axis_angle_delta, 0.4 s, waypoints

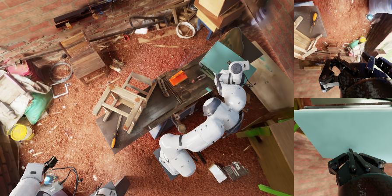R 278 -1109 161, 18 -61 -77, 96 28 0, 0. L 351 335 438, 48 0 -88, 1 100 1, 88. Camera 106 -148 1389, 25 -16 -95, -54 -84 0

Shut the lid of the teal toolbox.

right position: 0.0 -0.2 -0.5; rotation: -0.45 0.28 -0.85 0.1; gripper: 0.0
